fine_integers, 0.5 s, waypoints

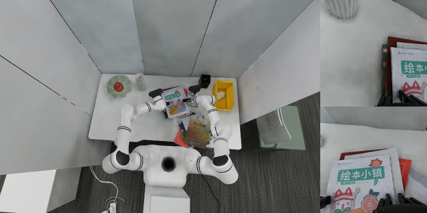R 484 -133 58, 31 32 -90, 33 -92 -21, 19. L 427 31 57, 26 -13 -96, 35 -91 22, 16. Camera 16 49 1310, 30 1 -95, 6 -100 0
48396,-13327,5812,-27868,-4272,-5274,1881,42706,3065,5702,28896,5626,3471,1602

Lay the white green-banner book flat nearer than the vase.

48079,-12634,5844,-27905,-4312,-5233,1936,42854,2304,5667,28896,5620,3446,1528
